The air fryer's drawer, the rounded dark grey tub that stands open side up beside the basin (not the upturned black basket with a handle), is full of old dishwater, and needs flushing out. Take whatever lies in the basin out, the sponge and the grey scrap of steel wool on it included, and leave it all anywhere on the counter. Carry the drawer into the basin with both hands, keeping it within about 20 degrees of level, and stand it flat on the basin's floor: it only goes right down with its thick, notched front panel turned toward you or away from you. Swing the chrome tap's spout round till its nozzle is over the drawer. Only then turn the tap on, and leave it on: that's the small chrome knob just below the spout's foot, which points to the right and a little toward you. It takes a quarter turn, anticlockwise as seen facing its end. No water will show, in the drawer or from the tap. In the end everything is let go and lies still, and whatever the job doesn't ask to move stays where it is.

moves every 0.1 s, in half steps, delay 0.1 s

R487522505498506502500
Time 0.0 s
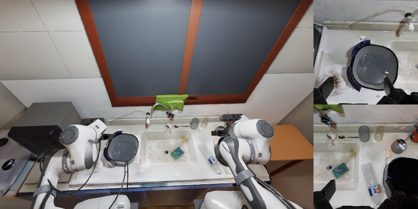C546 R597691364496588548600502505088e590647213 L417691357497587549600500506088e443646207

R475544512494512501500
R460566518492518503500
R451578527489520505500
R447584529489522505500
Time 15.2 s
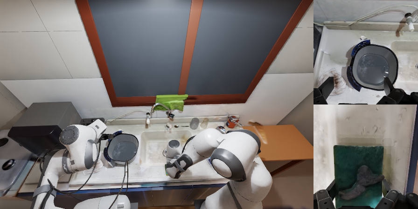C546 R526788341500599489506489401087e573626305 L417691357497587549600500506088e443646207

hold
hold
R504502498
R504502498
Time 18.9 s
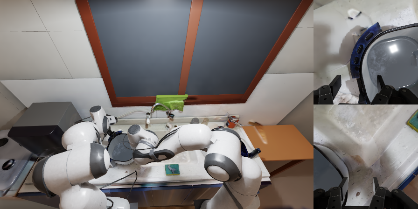C546 R465751355499600501567502426049e563630308 L403750392499600504594502465067e431622290

R450502513496480496500 L496512518492506497500
R459502512496482496500 L499508512494506497500
R465502509496484496500 L501506508494506497500
R471502509496486496500 L501504506494504497500
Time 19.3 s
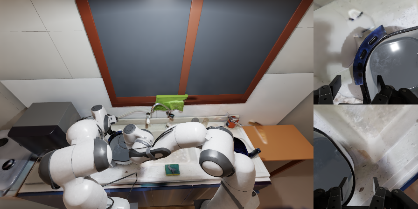C546 R459752355498600502572503431049e560633311 L402752395498600502593502463067e431624295

R475502510496488496500 L504502504494504495500
R477500510496488496500 L504500502494504495500
R477500510496488496500 L504498502494504495500
R479500508496488496500 L504498500496504498500
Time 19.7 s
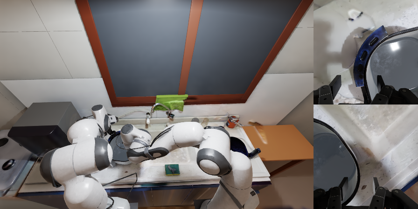C546 R455752356498600502575503434049e558635313 L402752395499600501593502463067e431624296

R485502507494490495500 L504498500
R491502507495492493500
R497502508497494494500
R497500508497494494500
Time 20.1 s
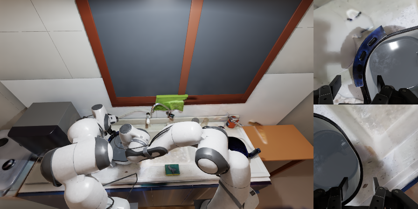C546 R454752356498600501576503435049e557636314 L402752395500600500592500462067e431624296

R499500506496494496500
R500498504496494496500
R498500504496496496500
hold
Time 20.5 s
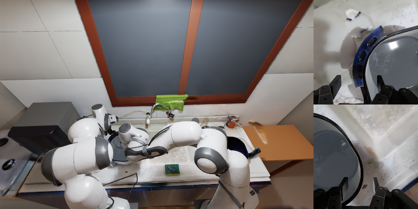C546 R454752357500600501577501436049e556637315 L402752395500600500592500461067e431624297

hold
hold
hold
hold
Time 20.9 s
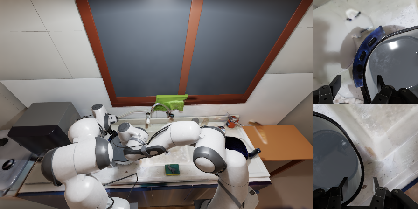C546 R453752357500600500578500437049e555638316 L402752395500600500592500461067e431625297

R502498498
R502498498
R499524494500506502500 L500524500
R497552490500510502500 L500548500
R495576489500510502500 L500570500
R493592489502510502500 L498586502
R495588493502508504500 L500580502
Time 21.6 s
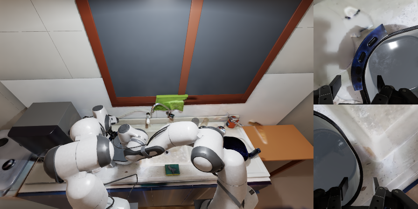C546 R453759356502600498576498435049e553640317 L402759395500600499592500462067e432626301

R494578497504506504500 L500570502
R496550500504506504500 L502544502
R496526502506506505500 L504524502
R496508502506506505460 L504508502504500498460
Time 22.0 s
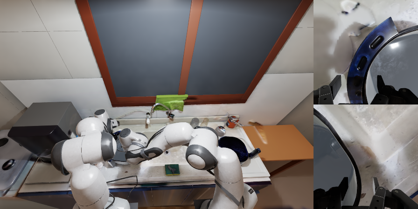C546 R453769355502600497576497435049e551644320 L402767395499600498592500462067e432629306

R496500502508504505460 L504502502504500498460
R496500502508504505460 L504500502504500498460
R496500502508504505463 L504500500504500500460
R500500500506504503472 L502500498502500500460
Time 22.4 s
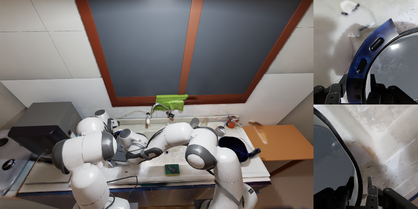C546 R452769356500600499575499434018e550644320 L402767396500600499592500462033e432629307

R504500498504502500482 L500500496502500500467
R506500497502502500489 L501500494500500500467
R506500497500502500489 L501500494500500500467
R506500497500502500489 L501500494
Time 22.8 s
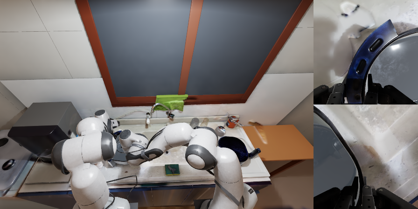C546 R452769356499600500575501434011e550644320 L402767396500600500592500461033e432629306

R506500497 L501500494
R508500497 L501500494
R506500497 L500500496
R506500499
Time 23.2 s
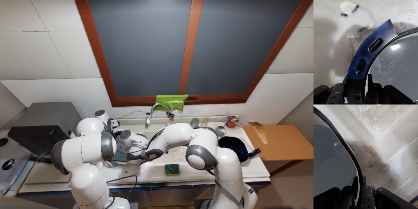C546 R452769356499600500575501433011e551644319 L402767395500600500592500461034e431629306

R506484499 L498484498
R504468500 L498468498
R504444500 L498444498
R504420500 L498420500
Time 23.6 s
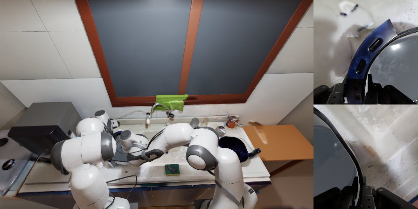C546 R453768356499600501575501433010e551642318 L403767395500600500592500461034e431628305

R502406500 L498404502
R500400500 L496398500
R500422502 L494418499
R500446502 L492442499
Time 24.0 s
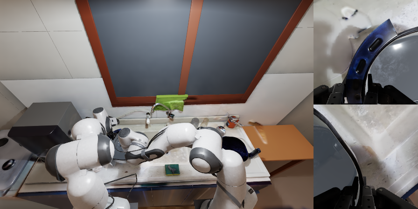C546 R453758355500600502573501432010e553639315 L403757395501600501592499460033e431626300

R498468504494496501490 L492464501
R498480502494496501490 L490478501496496504490
R498484502494496501490 L490480501496496504490
R498484504494496501490 L492480503
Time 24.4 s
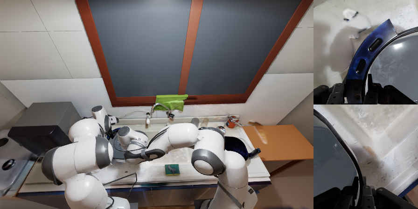C546 R453756355500600502573502432010e554638314 L403755395501600501592499461033e431625297

R498486504494496499490 L493482505
R498488504 L495484508
R498494500 L497490506
L499494506
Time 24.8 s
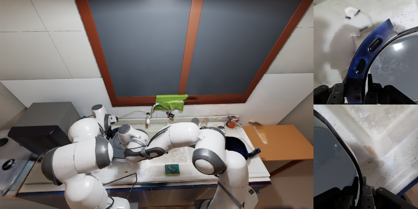C546 R453753356499600501575501433010e555637314 L402753395500600499593499462033e431625297

R498504496 L500498504
R499506494
R499508494
R498508496
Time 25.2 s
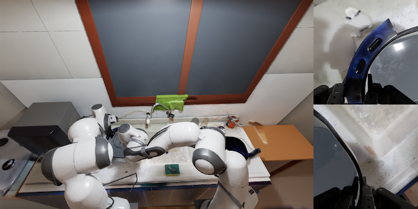C546 R453753356500600500575500433010e555637314 L402752395500600499593499462033e431624297

R496508496
R496508496
R498508496
R498508496
R500506496 L502500504
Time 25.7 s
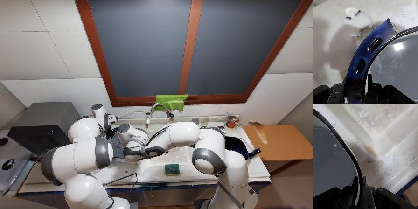C546 R453753356500600500575500433010e555638314 L402752394500600499592500462033e431624297

R500506496 L502500504
R514506503500494500490 L508500501502494500490
R529506509500490500490 L516500498502490500490
R554504523500480500490 L529500491502480500490
R577502534502472502490 L544498484502470500490
R578500530502474502490 L544496484502472500490
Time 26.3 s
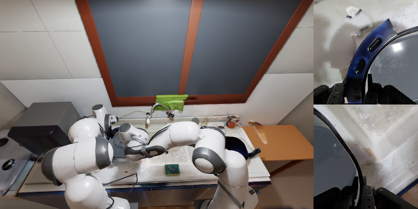C546 R457755359501600499580498440011e556637315 L404754394499600498595500468033e432624296

R583494530504472504490 L552490477504470500490
R587490531504470504490 L555488471504468500490
R591490531505466507490 L557488467504466498490
R595488535505464507490 L564488466504464498490
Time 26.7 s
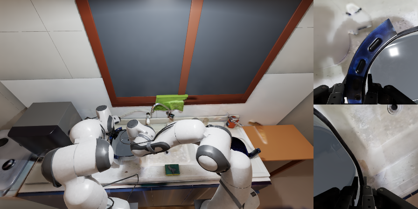C546 R468756365502600497588497452012e561635315 L410754391499600498599501483033e433623294

R597490539505464507490 L568488466504462498490
R593490539505464507490 L568488466504462500490
R592490543507462507490 L570490465504460500490
R592490545507462507490 L572490463504458500490
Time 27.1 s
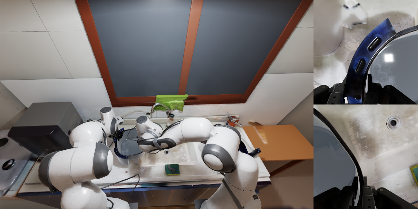C546 R479756371501600496594498467012e566632314 L418753388499600498600501498033e434622290

R586488542508464505490 L570490465504460498490
R584488546508462505490 L574490465504458498490
R584488548510460505490 L576490463504458500490
R574488545510462505490 L570490467504460500490
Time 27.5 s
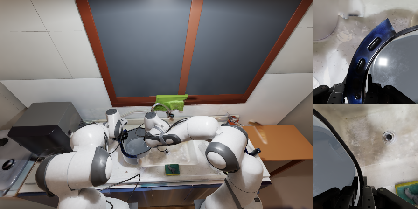C546 R492756378501600495599498485012e571631314 L428753383499600497598502518033e435621286

R576488548510460505490 L576490467506458501490
R575486551510458505490 L580490466506456501490
R566486547510464505490 L571492471506460501490
R568486547510464505490 L577492471506462501490
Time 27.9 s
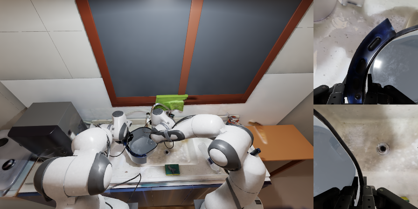C546 R503756387500600495600500507012e575631315 L441753377499600497592502539033e436620281

R570486549510462505490 L583492474504460500490
R568486549510462505490 L583494474504460500490
R569488551510462503490 L589496474504460500490
R567488555510462503490 L593498475504458498490
